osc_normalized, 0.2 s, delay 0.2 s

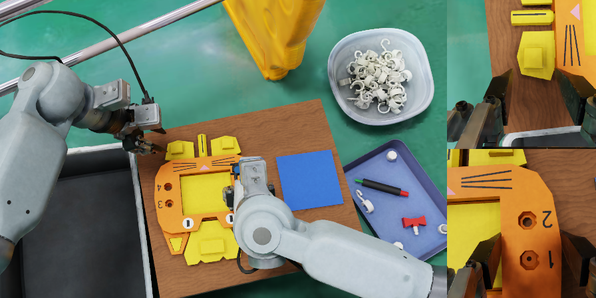R 400 -49 169, 47 -5 -88, -11 -99 0, 55. L 520 101 210, -5 -50 -87, -99 11 0, 41. Camera 114 61 1193, 35 -8 -94, -21 -98 0

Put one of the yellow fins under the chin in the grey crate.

[0.000, 0.000, 0.000, 0.000, 0.000, 0.000, 0.21, -0.001, -0.034, -0.049, -0.002, -0.002, 0.001, 0.22]
